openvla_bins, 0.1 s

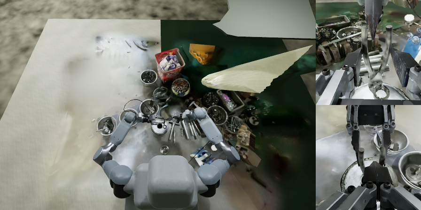R 75 128 1243, -86 21 47, 0 -92 40, 0. L 52 138 1255, 96 11 26, 0 91 -41, 39. Camera 1557, 1 -41 -91

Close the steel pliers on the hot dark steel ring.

128 128 128 128 128 128 0 128 128 128 128 128 128 0
